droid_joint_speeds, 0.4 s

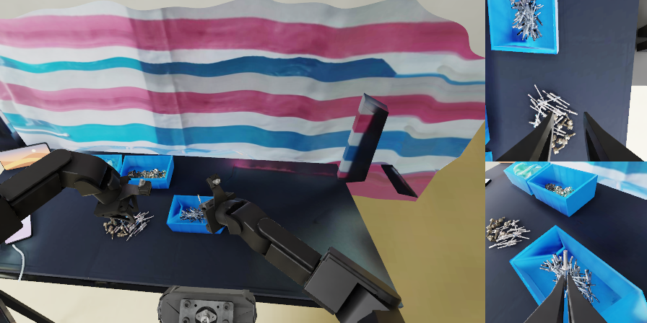R joints -36 15 60 -87 -49 -9 37, 471 77 78, 47 68 -56, 72 -67 -21, 3. L joints 62 -51 -74 79 63 -62 -55, 420 249 113, -5 -35 -94, -100 0 6, 29. Camera 4 -29 883, 62 1 -79, 5 -100 3

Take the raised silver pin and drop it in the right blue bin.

[-0.01, 0.00, -0.01, 0.00, -0.01, 0.00, 0.01, 1.00, 0.00, 0.00, -0.01, 0.00, 0.00, 0.00, -0.01, 0.70]
